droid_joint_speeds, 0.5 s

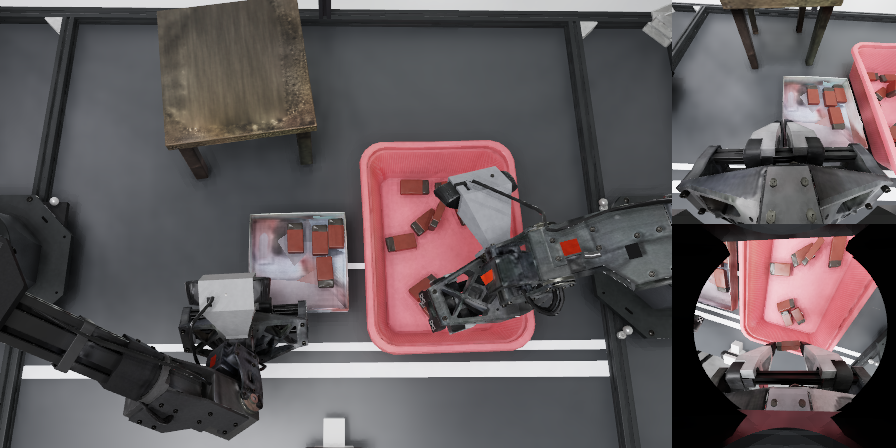R joints 10 -6 34 3 57 82, -70 -162 115, -6 12 -99, 30 -95 -14, 43. L joints -27 27 15 -139 -80 40, -31 110 54, 75 4 -66, 5 -100 0, 2. Camera -172 0 795, 29 -1 -96, 0 -100 1

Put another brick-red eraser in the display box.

[0.01, 0.00, 0.00, 0.00, 0.00, 0.01, 0.44, 0.00, 0.00, 0.00, 0.00, 0.00, 0.00, 1.00]
